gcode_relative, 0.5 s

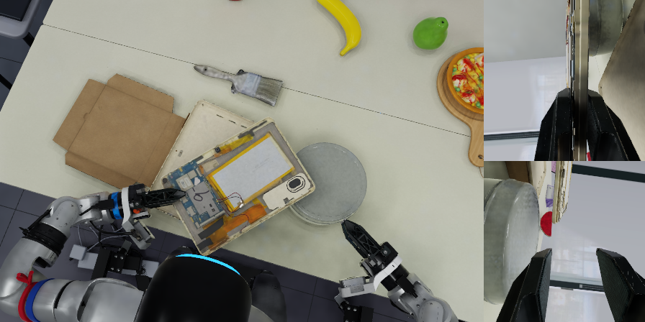R 227 -193 132, 58 81 -4, -7 10 99, 36. L 208 117 115, 42 -91 -1, 6 4 -100, 9. Camera 78 -35 924, 26 7 -96, 25 -97 0

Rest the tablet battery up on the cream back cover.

T1 G91 G1 X-23.1 Y-47.3 Z38.0 A1.2 B8.3 C-12.1 S36.1
T2 G91 G1 X-15.0 Y24.6 Z-16.4 A1.4 B7.5 C23.4 S0.0
